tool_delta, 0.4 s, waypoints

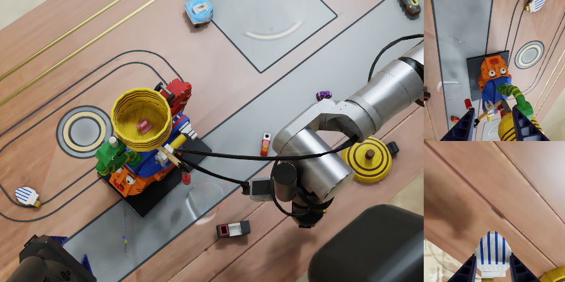R 188 1128 274, 6 100 -3, 6 2 100, 33. L -218 925 152, -6 89 45, -71 -35 61, 39. Camera 1201, 0 94 34, 100 0 0

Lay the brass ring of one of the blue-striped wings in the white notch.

R537478483498501443467 L500500500500500500499
